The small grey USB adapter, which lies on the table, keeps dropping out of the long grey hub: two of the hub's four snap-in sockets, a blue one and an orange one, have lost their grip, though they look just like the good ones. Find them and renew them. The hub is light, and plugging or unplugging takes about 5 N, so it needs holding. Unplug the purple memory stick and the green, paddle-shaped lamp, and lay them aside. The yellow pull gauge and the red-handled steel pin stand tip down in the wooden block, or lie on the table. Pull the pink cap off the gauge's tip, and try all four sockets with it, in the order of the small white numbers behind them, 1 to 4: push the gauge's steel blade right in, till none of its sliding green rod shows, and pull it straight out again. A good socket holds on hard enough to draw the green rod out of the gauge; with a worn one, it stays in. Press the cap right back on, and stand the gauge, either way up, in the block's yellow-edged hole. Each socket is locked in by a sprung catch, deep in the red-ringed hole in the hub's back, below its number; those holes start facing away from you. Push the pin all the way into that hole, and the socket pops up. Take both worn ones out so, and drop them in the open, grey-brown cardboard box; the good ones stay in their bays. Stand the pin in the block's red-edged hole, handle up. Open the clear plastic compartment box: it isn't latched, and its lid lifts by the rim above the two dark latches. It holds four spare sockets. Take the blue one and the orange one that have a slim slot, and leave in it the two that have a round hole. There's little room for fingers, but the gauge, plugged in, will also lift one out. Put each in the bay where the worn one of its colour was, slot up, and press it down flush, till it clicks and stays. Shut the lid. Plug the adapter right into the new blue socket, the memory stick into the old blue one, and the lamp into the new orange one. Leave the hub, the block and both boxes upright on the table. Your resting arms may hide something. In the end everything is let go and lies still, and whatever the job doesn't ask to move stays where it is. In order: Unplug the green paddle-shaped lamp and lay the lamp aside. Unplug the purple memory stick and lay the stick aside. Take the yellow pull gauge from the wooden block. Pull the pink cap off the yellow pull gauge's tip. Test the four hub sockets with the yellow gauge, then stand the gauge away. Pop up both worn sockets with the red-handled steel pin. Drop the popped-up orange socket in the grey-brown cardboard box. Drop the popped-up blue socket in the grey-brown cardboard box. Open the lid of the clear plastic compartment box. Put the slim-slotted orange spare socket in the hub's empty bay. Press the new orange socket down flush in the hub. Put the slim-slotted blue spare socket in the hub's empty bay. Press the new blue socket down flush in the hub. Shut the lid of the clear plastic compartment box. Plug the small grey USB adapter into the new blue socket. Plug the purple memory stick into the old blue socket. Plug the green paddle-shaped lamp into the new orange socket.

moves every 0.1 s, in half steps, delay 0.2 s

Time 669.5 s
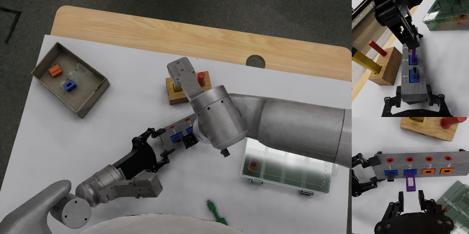C575 R520713293492599511588502547027e600624265 L501726295571537560539550423044e408659208

R530500433519494523500
R526510440514496522500
R517526440516498521514
R515538438518500521514
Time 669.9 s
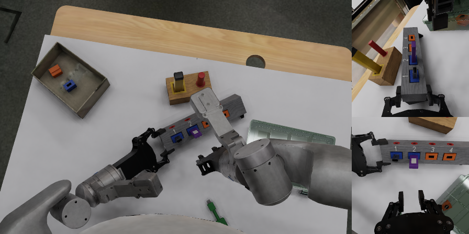C575 R524711282474593526584508553027e616624249 L501726295571537560539550423044e408659208

R514556420522502520510
R516564414528506519500
R523568392532508517500
R530566389535510514500
